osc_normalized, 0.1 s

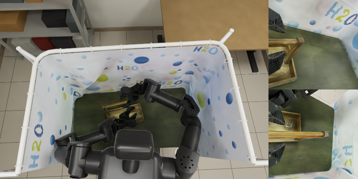R 382 106 240, -28 57 -77, 94 33 -10, 44. L 353 1 144, 60 -50 -62, -79 -26 -55, 44. Camera 71 -1 1506, 32 2 -95, 8 -100 1

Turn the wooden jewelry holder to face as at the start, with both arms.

[0.035, -0.063, 0.084, 0.000, 0.000, 0.000, 0.06, -0.063, 0.050, 0.063, 0.000, 0.000, 0.000, 0.06]
